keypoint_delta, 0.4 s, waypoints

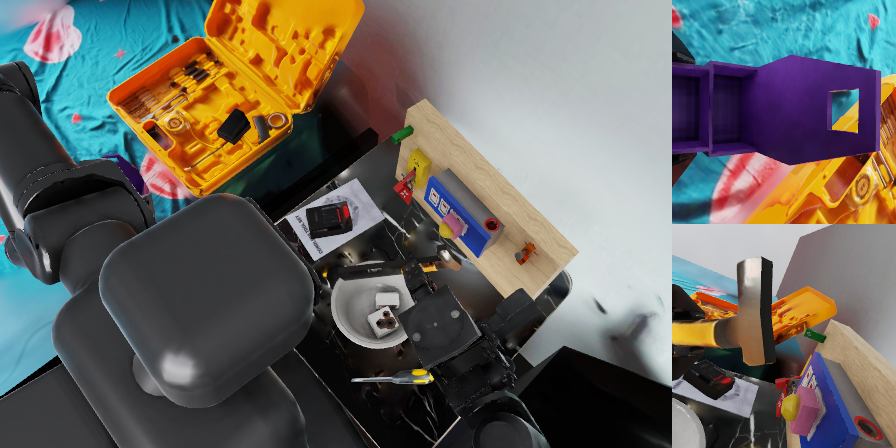R 128 862 346, -34 27 90, 49 87 -7, 18. L -441 1068 570, -10 76 64, 99 1 14, 61. Camera 1086, 0 89 45, 100 0 0

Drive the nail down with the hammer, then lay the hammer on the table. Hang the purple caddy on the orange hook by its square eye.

R553502500482485491470450504 L500500500459500494540500506
